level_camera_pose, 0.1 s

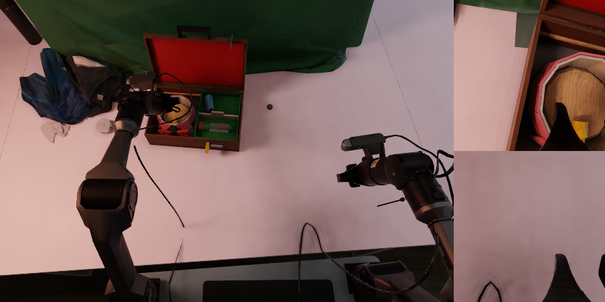R 316 738 269, -4 95 30, 99 0 15, 33. L -220 792 525, 7 85 52, 98 -15 11, 35. Camera 903, -2 91 42, 100 2 0
R579684317496595530599500515033 L445698381507585552598485511035

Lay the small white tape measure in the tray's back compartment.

R579684317496595530599500515032 L436698380505585553599487511036
